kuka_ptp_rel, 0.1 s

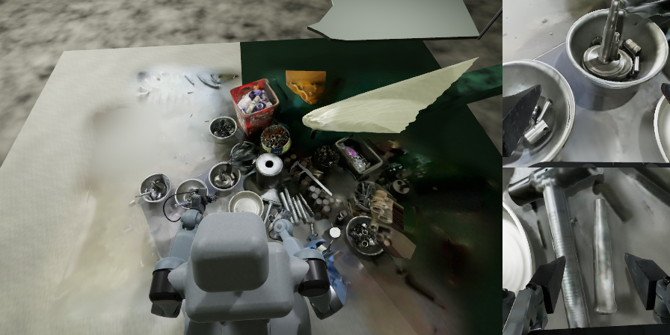R joints -76 72 12 97 73 -25 46, 381 -184 59, 45 6 -89, -50 -81 -31, 57. L joints 71 -73 -23 -101 -15 36 0, 533 200 207, 79 -15 -60, -18 -98 1, 101. Camera -80 -45 1510, 50 -1 -87, -6 -100 -2

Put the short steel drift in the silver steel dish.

R: GRIP(54.5)
